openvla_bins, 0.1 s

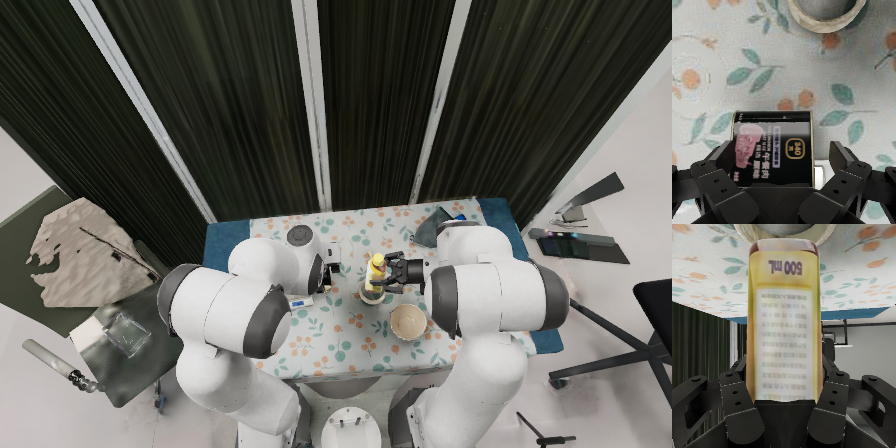R 124 155 1177, -93 9 36, -13 84 -53, 54. L -51 173 1250, 13 44 89, 10 89 -45, 85. Camera 1233, -2 -53 -85

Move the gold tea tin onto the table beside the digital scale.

128 128 128 128 128 128 42 128 127 129 128 128 128 255
